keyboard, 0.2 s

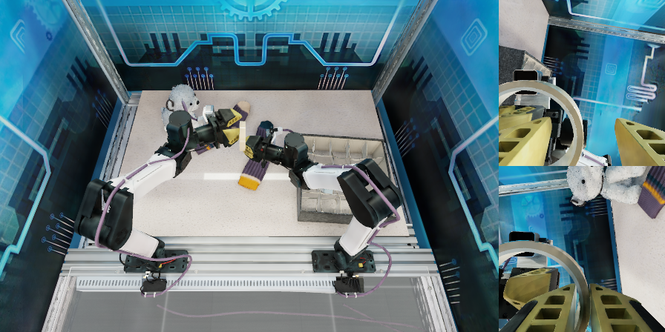R -19 751 513, -91 8 41, 3 99 -13, 10. L -32 665 528, 90 6 43, -1 -99 16, 54. Camera 956, 0 87 50, 100 0 0

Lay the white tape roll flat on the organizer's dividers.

R> x10 L> a18 f6 s12 k1 e1 j1
